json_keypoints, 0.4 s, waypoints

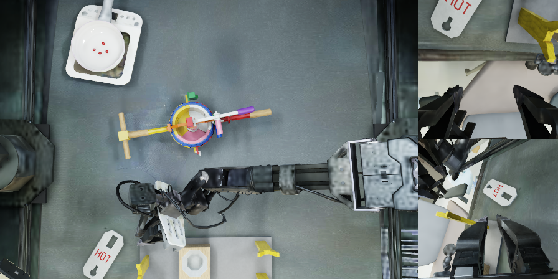R -165 153 64, -57 71 -40, 75 26 -61, 13. L -286 211 130, -29 -15 -95, 11 -99 12, 60. Camera 0 7 849, 7 0 -100, 0 -100 0
{"right": {"points": [-96.3, 67.2, 112.2, -177.5, 148.5, 73.8, -152.4, 157.2, 53.6]}, "left": {"points": [-251.9, 228.8, 243.3, -281.7, 172.1, 134.3, -290.6, 250.6, 125.0]}}

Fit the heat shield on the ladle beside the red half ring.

{"right": {"points": [-96.2, 67.3, 112.1, -177.0, 148.7, 73.4, -152.9, 157.0, 54.0]}, "left": {"points": [-258.7, 267.4, 204.9, -259.4, 216.8, 88.9, -225.9, 289.9, 84.8]}}
